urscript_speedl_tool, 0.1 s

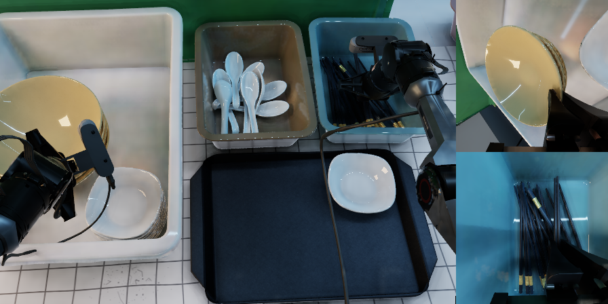R 290 760 583, -1 93 38, 100 1 1, 11. L -284 659 341, -26 84 48, 37 55 -75, 6. Camera 790, 0 87 50, 100 0 0

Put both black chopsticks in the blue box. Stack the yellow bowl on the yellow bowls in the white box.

speedl(in_tool([0.000, 0.000, 0.000, 0.00, 0.00, 0.00]), a=5) # right
rq_move(255) # right
speedl(in_tool([0.000, 0.000, 0.000, 0.00, 0.00, 0.00]), a=5) # left
rq_move(255) # left
